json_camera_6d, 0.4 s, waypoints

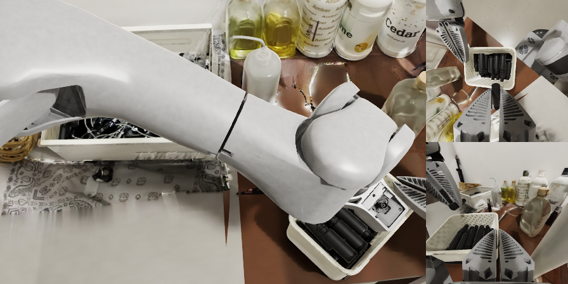R 327 75 846, -60 -32 73, 73 -58 35, 5. L 166 79 779, 9 25 96, -68 72 -12, 20. Camera 894, 0 -44 -90
{"right": {"position": [0.327, 0.075, 0.846], "rotation": [-0.317, -0.748, -0.583, 0.733, -0.583, 0.350], "gripper": 0.005}, "left": {"position": [0.166, 0.079, 0.779], "rotation": [0.725, 0.648, -0.233, -0.683, 0.719, -0.125], "gripper": 0.020}}

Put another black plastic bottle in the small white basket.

{"right": {"position": [0.327, 0.077, 0.847], "rotation": [-0.320, -0.751, -0.578, 0.732, -0.583, 0.352], "gripper": 0.001}, "left": {"position": [0.246, 0.136, 0.785], "rotation": [0.722, 0.644, -0.254, -0.683, 0.722, -0.111], "gripper": 0.010}}
